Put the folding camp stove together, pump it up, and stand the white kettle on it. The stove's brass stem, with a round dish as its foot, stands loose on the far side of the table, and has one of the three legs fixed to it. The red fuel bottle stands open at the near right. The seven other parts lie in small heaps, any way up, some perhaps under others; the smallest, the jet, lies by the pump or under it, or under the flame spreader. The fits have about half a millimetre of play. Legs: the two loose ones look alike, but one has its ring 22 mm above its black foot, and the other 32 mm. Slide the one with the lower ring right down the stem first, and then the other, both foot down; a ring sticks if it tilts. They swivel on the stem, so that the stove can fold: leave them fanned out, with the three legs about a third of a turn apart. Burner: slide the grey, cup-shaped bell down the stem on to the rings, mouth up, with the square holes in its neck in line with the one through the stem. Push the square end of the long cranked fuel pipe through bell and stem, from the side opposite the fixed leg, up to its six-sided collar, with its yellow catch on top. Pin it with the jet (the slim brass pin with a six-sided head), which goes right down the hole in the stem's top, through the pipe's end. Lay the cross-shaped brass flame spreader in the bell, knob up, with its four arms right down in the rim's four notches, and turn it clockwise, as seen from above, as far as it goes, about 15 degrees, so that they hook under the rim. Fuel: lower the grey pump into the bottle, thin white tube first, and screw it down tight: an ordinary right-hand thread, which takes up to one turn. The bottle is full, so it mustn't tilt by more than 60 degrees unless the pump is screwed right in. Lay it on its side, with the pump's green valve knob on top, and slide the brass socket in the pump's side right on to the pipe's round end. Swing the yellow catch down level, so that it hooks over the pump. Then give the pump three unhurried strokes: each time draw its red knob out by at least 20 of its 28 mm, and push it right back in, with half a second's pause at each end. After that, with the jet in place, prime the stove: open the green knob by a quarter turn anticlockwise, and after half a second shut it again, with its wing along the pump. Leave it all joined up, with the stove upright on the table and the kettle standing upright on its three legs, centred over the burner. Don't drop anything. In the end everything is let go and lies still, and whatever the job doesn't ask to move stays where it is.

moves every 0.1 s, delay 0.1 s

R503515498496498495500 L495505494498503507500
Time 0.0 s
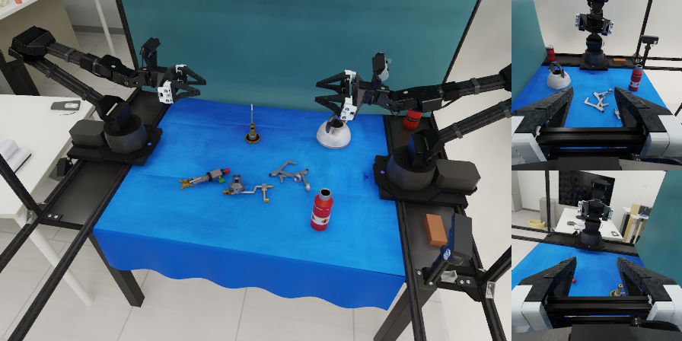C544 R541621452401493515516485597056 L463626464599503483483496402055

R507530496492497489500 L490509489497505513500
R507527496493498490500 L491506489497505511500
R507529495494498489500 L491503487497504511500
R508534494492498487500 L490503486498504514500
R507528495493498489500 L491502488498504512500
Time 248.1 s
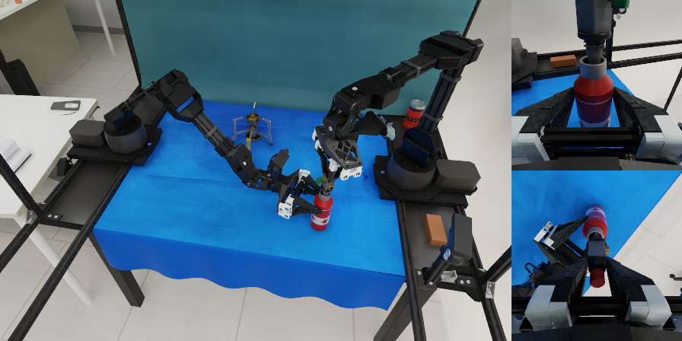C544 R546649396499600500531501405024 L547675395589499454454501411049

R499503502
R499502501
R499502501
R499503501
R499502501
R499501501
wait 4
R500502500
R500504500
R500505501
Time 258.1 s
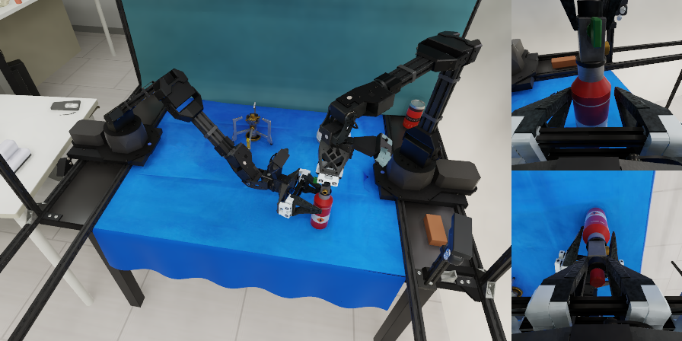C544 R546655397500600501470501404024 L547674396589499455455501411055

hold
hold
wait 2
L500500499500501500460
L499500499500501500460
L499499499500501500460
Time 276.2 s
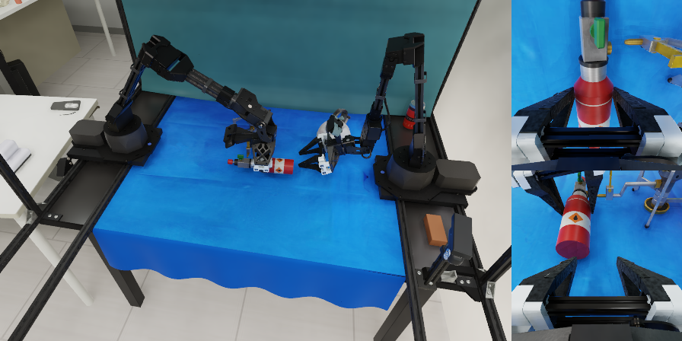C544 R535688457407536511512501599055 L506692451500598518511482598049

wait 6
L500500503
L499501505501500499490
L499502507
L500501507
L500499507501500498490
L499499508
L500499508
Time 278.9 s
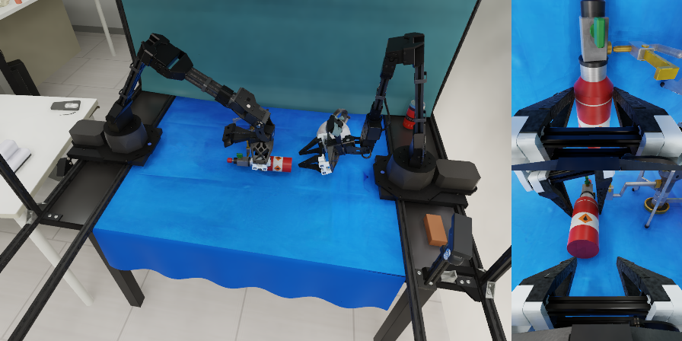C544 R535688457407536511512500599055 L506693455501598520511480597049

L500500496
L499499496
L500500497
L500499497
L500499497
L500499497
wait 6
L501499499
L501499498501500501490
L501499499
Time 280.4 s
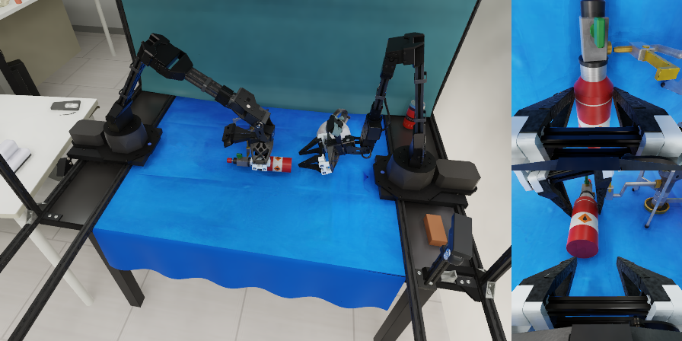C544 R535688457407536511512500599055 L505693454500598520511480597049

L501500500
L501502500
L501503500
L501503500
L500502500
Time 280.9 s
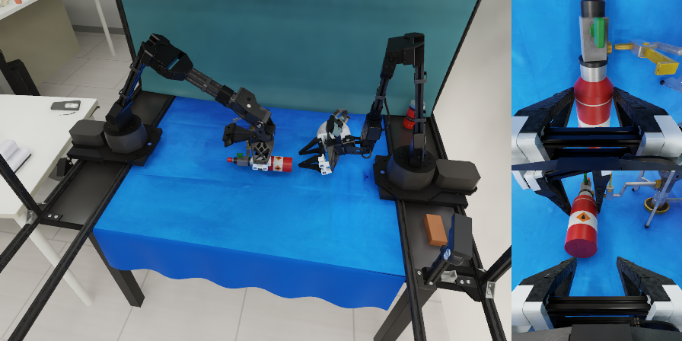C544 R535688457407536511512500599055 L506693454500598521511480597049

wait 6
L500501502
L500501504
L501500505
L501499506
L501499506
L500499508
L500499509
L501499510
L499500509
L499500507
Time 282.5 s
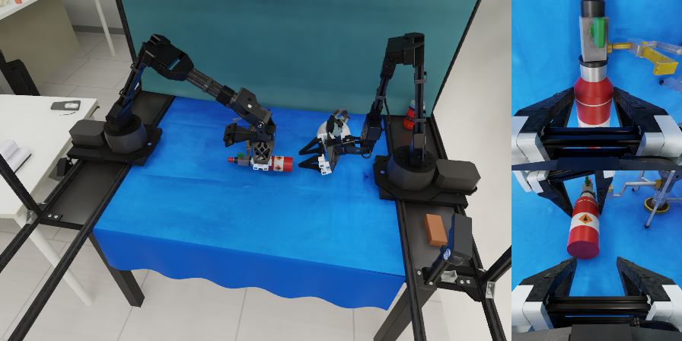C544 R535688457407536511512500599055 L506693455500598521511479597049

L499500507
L499500506
L499499506
L498500505
L499499503
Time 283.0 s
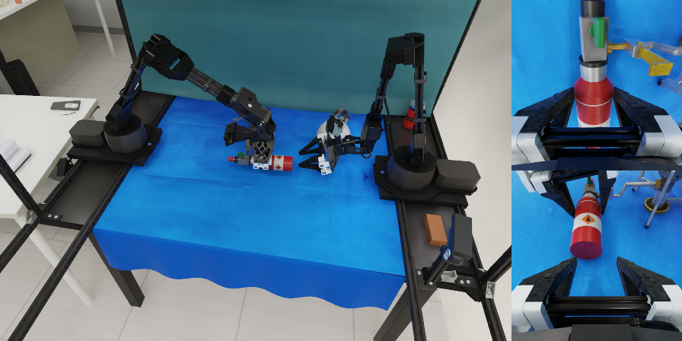C544 R535688457407536511512500599055 L506693456500598521512479597049

L500498502
L499498502
L499498502
hold
hold
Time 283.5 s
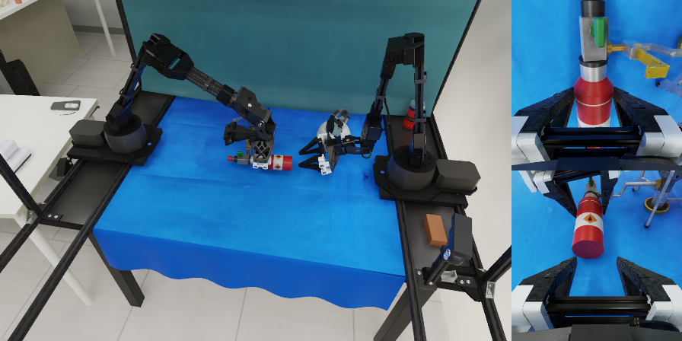C544 R535688457407536511512500599055 L506693457500598521512479597049

hold
hold
L501498500
hold
hold
L502498499
hold
hold
L501498499
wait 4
L501500501
L501500503
L501499504
L501499505
L500500506500501501490
L500500507
L500500506
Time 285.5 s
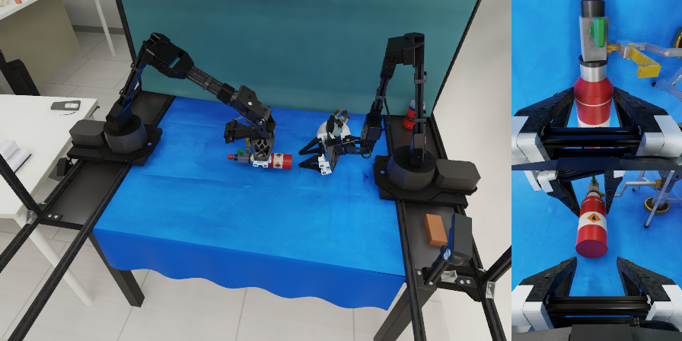C544 R535688457407536511512500599055 L506693459499598521512479597049

L500500505
L500500505
L500500505
L499500504
L499500502
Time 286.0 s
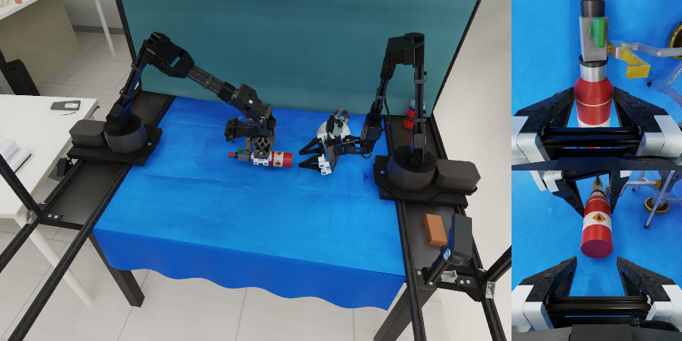C544 R535688457407536511512500599055 L506693460499598521512480597049

L499501502
L500501502
L499502502
L500501502
L499501502
L499501502
L499501503
L499501502
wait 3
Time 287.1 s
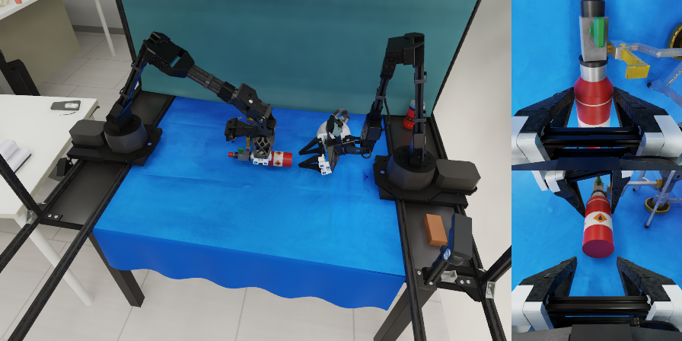C544 R535688457407536511512500599055 L506693461499598521512480597049

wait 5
L500499500500501500514
L500500500500501500507
L500500500500501500506
L499502499
L499503499
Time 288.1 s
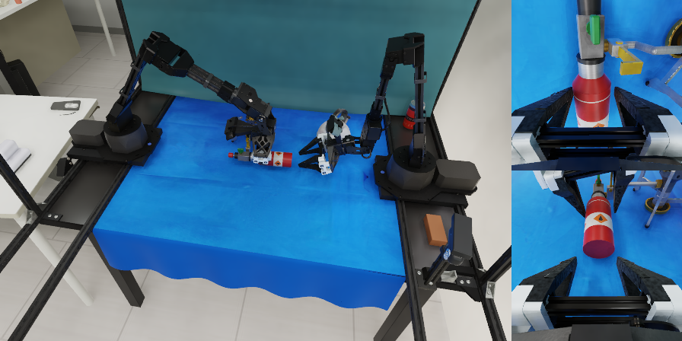C544 R535688457407536511512500599055 L507692461500598521513479597055

L499502499
L499502499
L498502498
L499501498
L499501498
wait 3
L500492499
L500483499
L501472499
L502464499
L501461502498500497500
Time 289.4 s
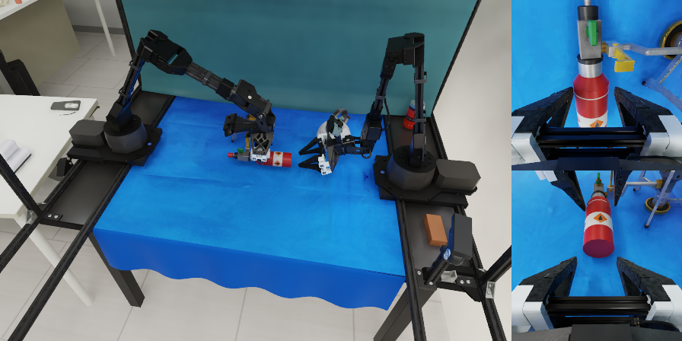C544 R535688457407536511512500599055 L505686461498598521514479597055

L496465504497500497500
L489477510495500497485
L483491513495500497485
L487498511496500498491
L488501508
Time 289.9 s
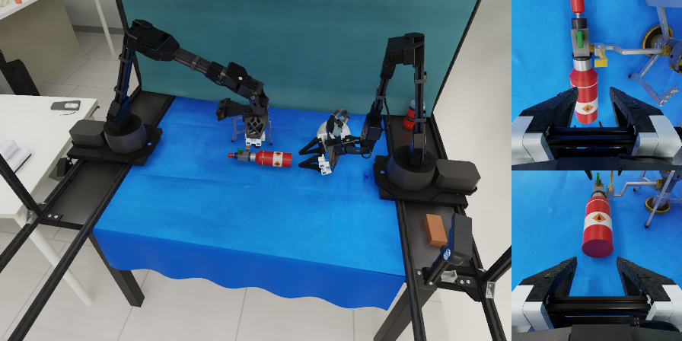C544 R535688457407536511512500599055 L501677465503599515514485598041

L487501504
L488502503
L493501502
L494502502
L493502501
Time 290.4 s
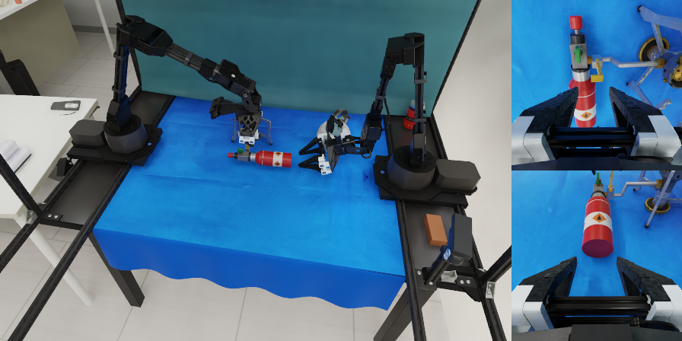C544 R535688457407536511512500599055 L497678466503599515515485598041

L492502502
L492502502
L493502501
L496502502
L498502501
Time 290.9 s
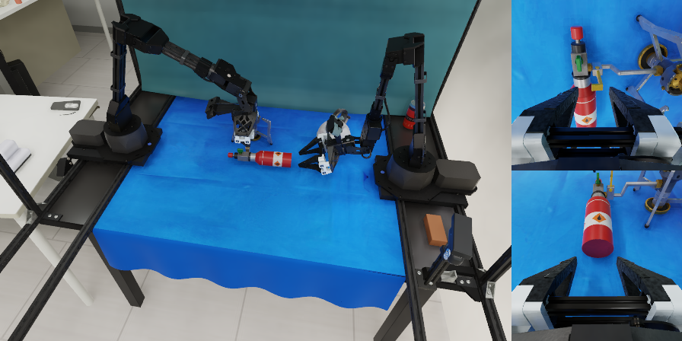C544 R535688457407536511512500599055 L493678466503599514515485598041

hold
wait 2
L500501498
L499501495
L499501493
L498502491
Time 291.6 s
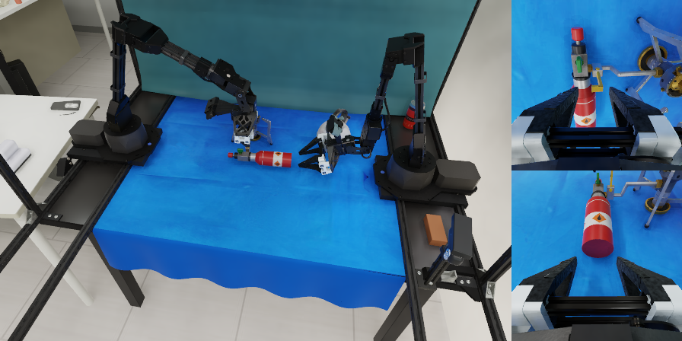C544 R535688457407536511512500599055 L493678466503599514513485598041

L499501488
L498501489
L498502489
L498503489
L498503489
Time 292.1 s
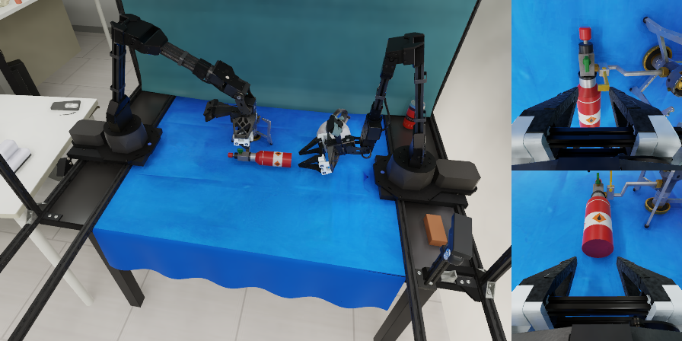C544 R535688457407536511512500599055 L493678463503599514513485598041

L498505489
L498506488
L498508489
L498509489
L498511490
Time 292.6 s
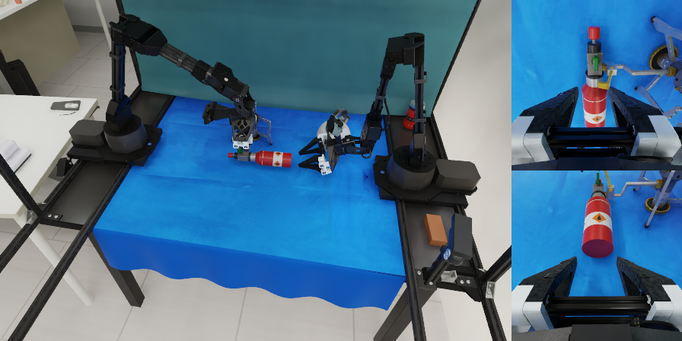C544 R535688457407536511512500599055 L493678460504599514513486598041

L498511490
L497512491
L497513491
L497514491
L497514492
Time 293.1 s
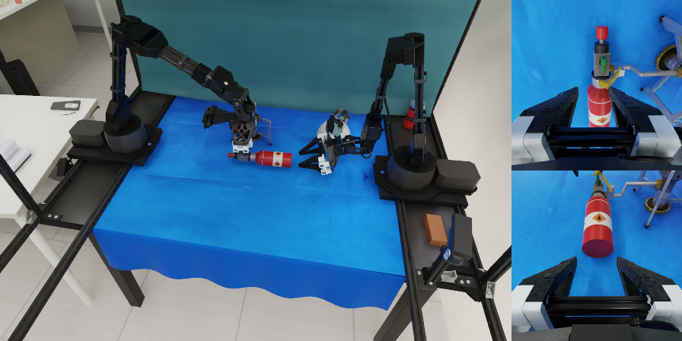C544 R535688457407536511512500599055 L493681457504599514513486598041

L496515493
L497514494
L497514495
L497515495
L497514495
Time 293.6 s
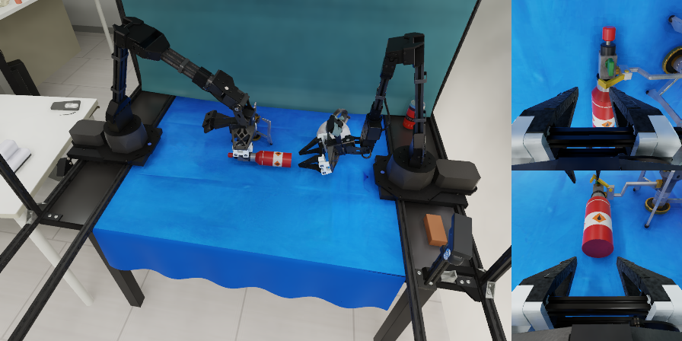C544 R535688457407536511512500599055 L493684456504599514513486598041

L497515496
L496515497
L496514497
L497513497
L497511497
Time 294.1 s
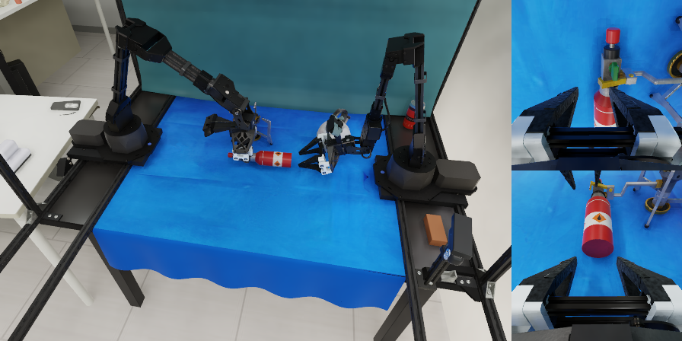C544 R535688457407536511512500599055 L493687455504599514513486598041

L497509497
L497508498
L496508498
L498505498
L498503498
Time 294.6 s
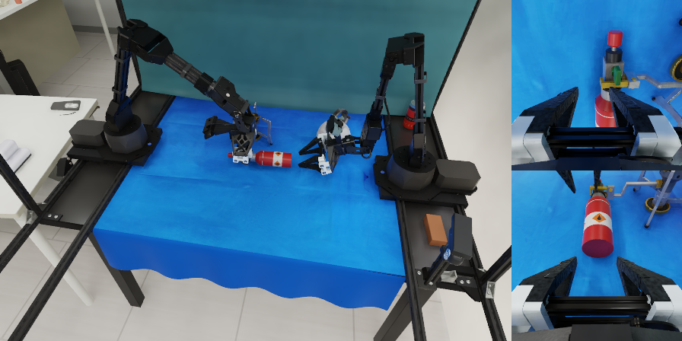C544 R535688457407536511512500599055 L492688455503599514514486598041

L499502499
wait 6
R498497501501501501500 L500491500
R496494501501502501500 L500481500
R496494499 L498469502
R497495499 L499458503499500497500
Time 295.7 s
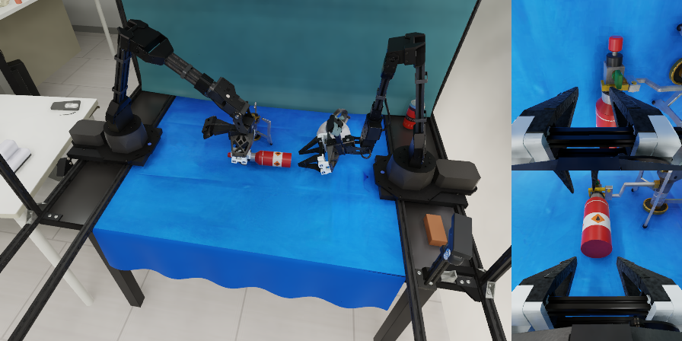C544 R535688457407536513514500599055 L490687455500599516514485598041

R498497499 L490461510498500496500
R498498501 L483470515498500497500
R498498500 L480479519
R497498499 L488486515
R498498500 L491495512
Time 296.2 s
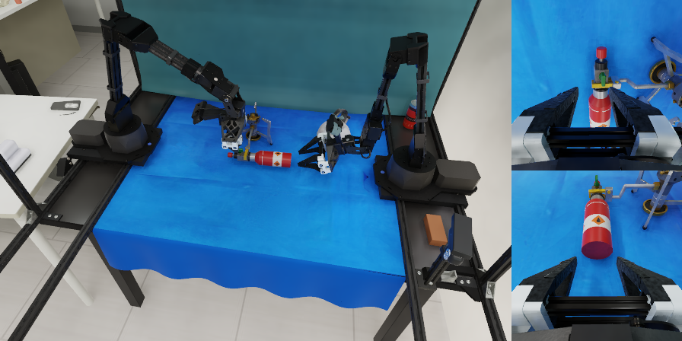C544 R535687457407536513514500599055 L483677459501599514514486598041

R499498500 L492502510
L492504509
L494503509
L496501509
L497501508
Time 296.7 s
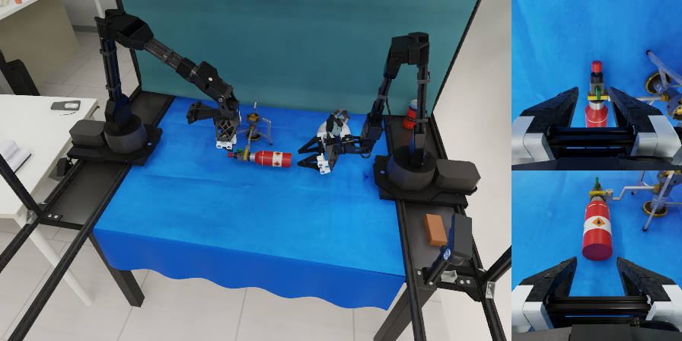C544 R534687457407535513513500599055 L479680462501599514513486598041

L497500508
L497500508
L497500508
L500498507
L501497505
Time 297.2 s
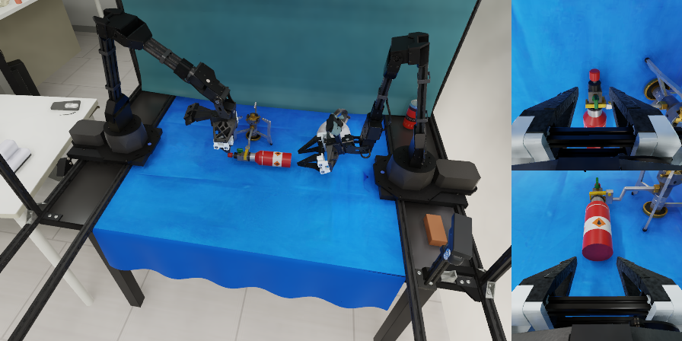C544 R534687457407535513513500599055 L477682463501599514513486598041

L502496504
L502495504
L502495504
L502495504
L501496503
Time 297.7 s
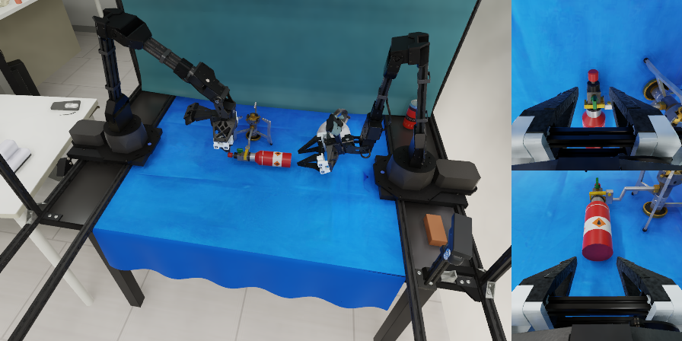C544 R534687457407535513513500599055 L477681464502599514513486598041

L501498501
hold
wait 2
R497503501 L500508501
R495505501 L499516501
R492508502 L498522502
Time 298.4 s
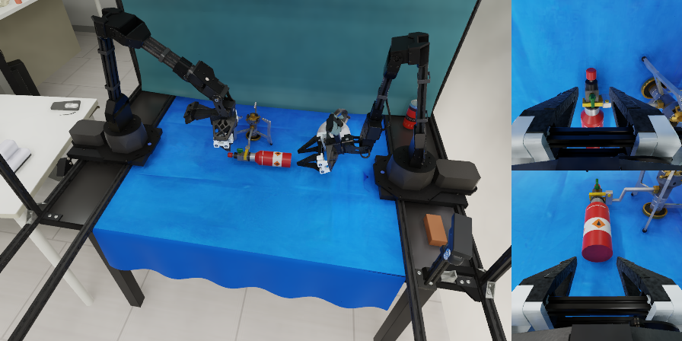C544 R533687458407534513514500599055 L478682464504599513514486598041

R492510500 L497526502
R491508501 L498524502
R489507500 L498521501
R487507501 L498518501
R486507501 L498516501
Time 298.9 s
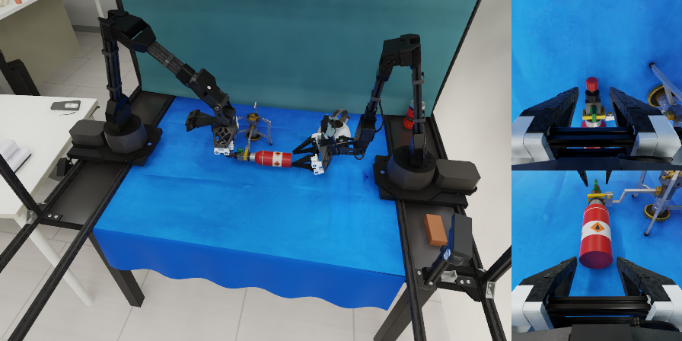C544 R529689459407534513514500599055 L478690465504599513515486598041

R486506501 L497512500
R488505501 L497509501
R490505500 L497507500
R494505501 L498506501
R495505500 L498506500
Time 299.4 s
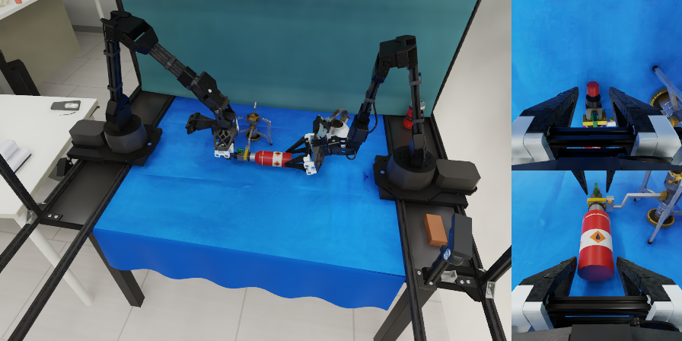C544 R524689459407534513513499599055 L478691465504599513515486598041

R494504500 L498506501
R493505500 L498504501
R492505499 L499502500
R495504500
R498504499
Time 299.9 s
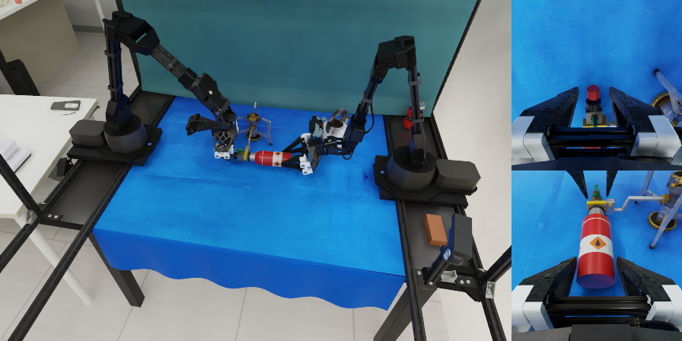C544 R521689460407534513513499599055 L477693465503599513514486598041

R500504499
R501505499
R500504499
R500504499
R500502499
hold
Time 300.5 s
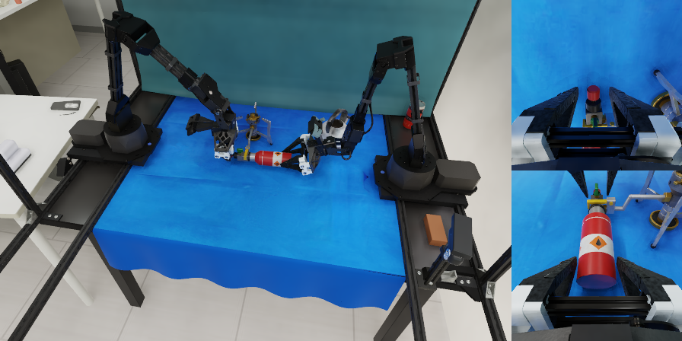C544 R521690460407535513513499599055 L477693465503599513514486598041

hold
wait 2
R500501500499501499460 L500500499500501500460
R500500500499501500460 L500500500500501499460
R500500500500500500460 L501500500501500499474
R500500501500500500460 L500499500501500500485
